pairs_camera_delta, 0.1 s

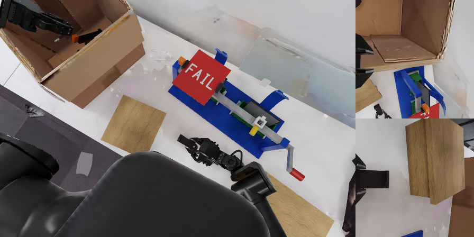R 53 105 922, -68 -27 68, 51 -84 17, 28. L -328 -265 669, 68 9 73, 52 64 -56, 20. Camera 966, 0 -20 -98

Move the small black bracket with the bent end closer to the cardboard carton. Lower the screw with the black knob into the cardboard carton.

R: position x=+0 y=+2 z=+14 rotation rx=-0.1 ry=+0.4 rz=-0.3 grip=-28 | L: position x=-13 y=-9 z=+26 rotation rx=-1.9 ry=-3.4 rz=-3.3 grip=-20
